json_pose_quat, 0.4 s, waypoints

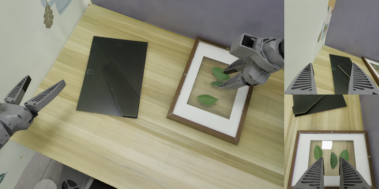R 601 -228 95, 0 32 -95, 100 3 1, 49. L 352 261 156, 92 0 -39, 13 -94 32, 119. Camera 190 -117 831, 33 14 -93, 40 -92 0
{"right": {"position": [0.601, -0.228, 0.095], "rotation": [0.114, -0.687, -0.709, -0.114], "gripper": 0.049}, "left": {"position": [0.352, 0.261, 0.156], "rotation": [0.096, 0.820, 0.145, 0.544], "gripper": 0.119}}

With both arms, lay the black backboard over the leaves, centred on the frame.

{"right": {"position": [0.600, -0.230, 0.095], "rotation": [0.113, -0.689, -0.707, -0.112], "gripper": 0.051}}
